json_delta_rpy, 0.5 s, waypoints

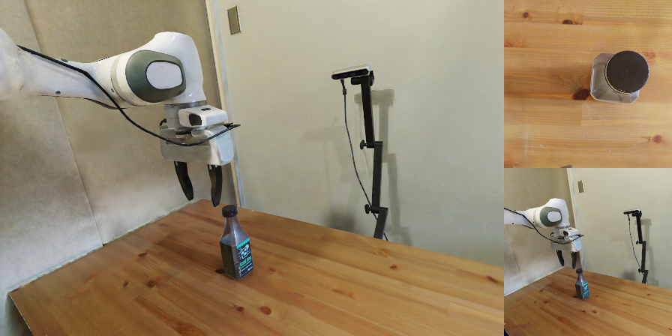R 570 -17 252, 1 1 -100, -2 -100 -1, 80. Camera 166 -479 472, 76 59 -27, 58 -81 -12

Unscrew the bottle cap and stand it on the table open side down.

{"arm": {"position": {"x": 39.6, "y": -11.7, "z": 3.6}, "rotation": {"roll": -0.7, "pitch": 0.7, "yaw": -0.5}}}
